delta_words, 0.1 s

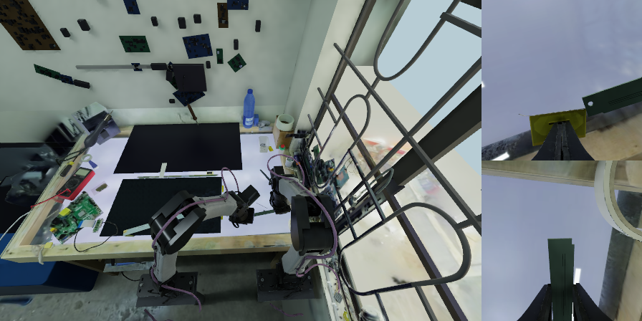R 198 830 374, 15 99 2, 15 0 -99, 14. L 41 862 335, 22 97 11, 96 -20 -19, 0. Camera 878, 2 79 62, 100 -2 0

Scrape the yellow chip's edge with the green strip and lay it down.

R down 1 near 3 tipaway 0 close 14 L left 4 down 2 near 2 tipnear 1 tipleft 1
